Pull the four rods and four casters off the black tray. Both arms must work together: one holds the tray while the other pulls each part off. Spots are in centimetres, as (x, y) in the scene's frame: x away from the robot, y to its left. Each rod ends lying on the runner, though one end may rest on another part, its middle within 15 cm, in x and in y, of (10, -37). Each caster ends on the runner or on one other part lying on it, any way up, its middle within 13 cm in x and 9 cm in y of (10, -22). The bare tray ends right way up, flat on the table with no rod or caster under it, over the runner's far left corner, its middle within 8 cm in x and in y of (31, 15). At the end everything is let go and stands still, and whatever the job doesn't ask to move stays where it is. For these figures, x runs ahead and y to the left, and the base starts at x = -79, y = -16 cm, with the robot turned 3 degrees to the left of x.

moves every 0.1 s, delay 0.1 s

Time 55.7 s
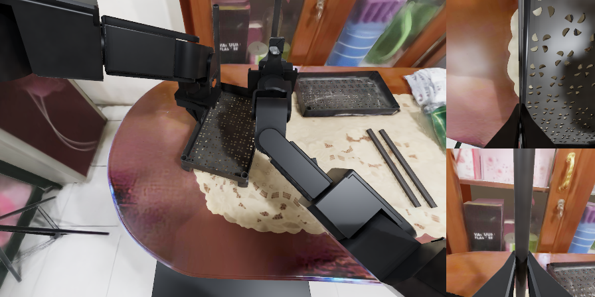C560 R527577361513499599599490487013e572598266 L481612336495599485595500469002e429522312

R502505499 L501498502
R501502500 L501497501
L501497501
L501498501
L502499501
L501499501
L501498501
L501498501
L501498501
L501498501
L501498501
L501499501
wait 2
R501495499
R501489499
R505484488498500500490
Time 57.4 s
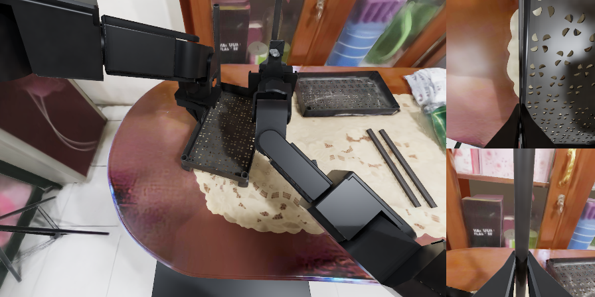C560 R528579361514502599599490486013e573598264 L482611336495599485595500469002e429522312

R509481477495499500490
R523489470489498501490
R534502468483497501490
R541505468481497501490
R543503470481497501490
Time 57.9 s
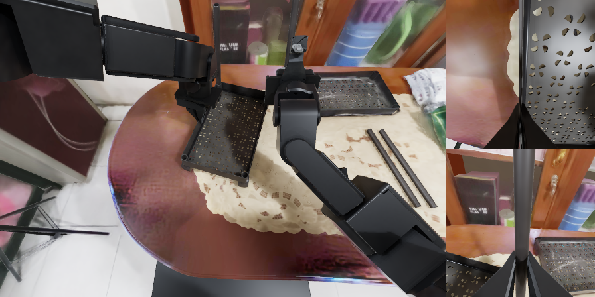C560 R538581349512527596599488491013e584597260 L482611336495599485595500469002e429522312

R541500471481497502490
R540502470481498501490
R540503471481498501490
R539507470480497501490
R542507471481498500490
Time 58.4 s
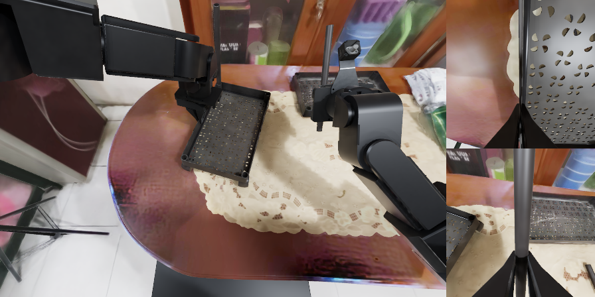C560 R557587334506564577599490500013e606588252 L482611336495599485595500469002e429522312

R542509471480498500490
R542512471479498499490
R543514472479498499490e544454482
R543517472479498499490e543449483
R548520472479499496490
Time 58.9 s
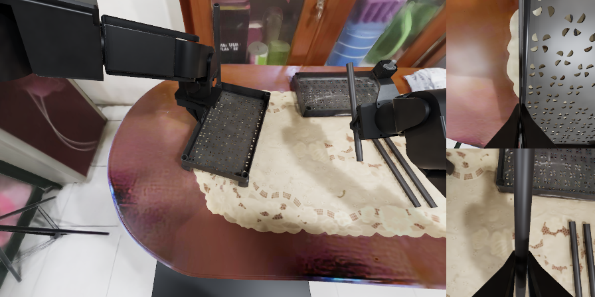C560 R576595319500589546599495509013e626572242 L482611336495599485595500469002e429522312

R544527471477499498490
R545530471476500500490e523457486
R547529475478501499490e521454493
R551529476479500495490
R530531487487501498490
